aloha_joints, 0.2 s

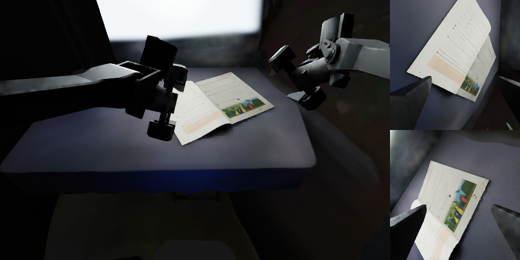R joints -11 113 93 -28 -19 39, 527 -301 148, 69 19 -70, -44 -66 -61, 86. L joints -30 105 81 -23 -7 -96, 444 20 140, 65 -24 -72, 68 -26 69, 86. Camera 30 -33 489, 68 1 -74, -1 -100 -2
[-0.520, 1.829, 1.409, -0.395, -0.114, -1.681, 1.00, -0.199, 1.969, 1.619, -0.487, -0.326, 0.682, 1.00]

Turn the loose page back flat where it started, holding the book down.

[-0.519, 1.834, 1.411, -0.395, -0.116, -1.684, 1.00, -0.198, 1.975, 1.626, -0.495, -0.323, 0.688, 1.00]
